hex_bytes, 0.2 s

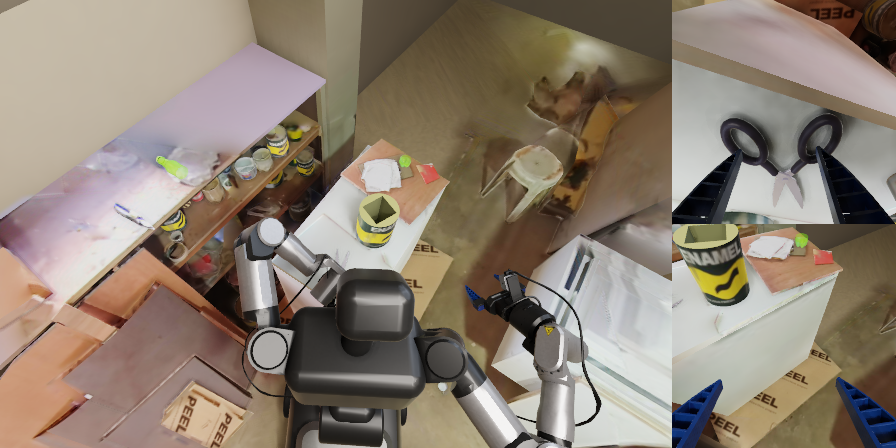R 469 1025 343, -28 60 75, 94 0 35, 102. L -1 1225 394, 4 97 25, -98 0 18, 66. Camera 1245, 0 88 48, 100 0 0

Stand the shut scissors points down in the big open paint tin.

8008008008008008000007FC81A81A7F48017D45DA
